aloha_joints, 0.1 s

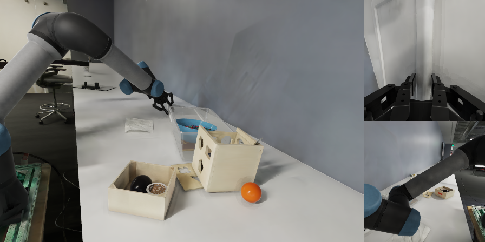R joints -150 -47 78 -148 -116 132, 693 436 39, 58 -17 -80, -76 26 -60, 25. Camera 208 -633 367, 45 84 -31, 89 -44 8
[-2.612, -0.814, 1.356, -2.592, -2.023, 2.307, 0.29]

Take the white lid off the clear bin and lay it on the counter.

[-2.606, -0.814, 1.368, -2.587, -2.019, 2.307, 0.46]
